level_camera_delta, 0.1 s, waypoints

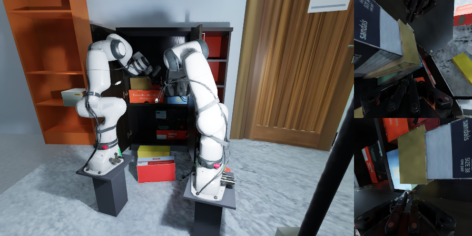R 68 241 1456, 8 44 89, 16 -89 42, 15. L -147 224 1542, 56 78 28, -38 54 -75, 1. Camera 921, 0 33 94, 100 -1 0

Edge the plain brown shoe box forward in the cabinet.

R502499533499500497499 L512506516500500501499
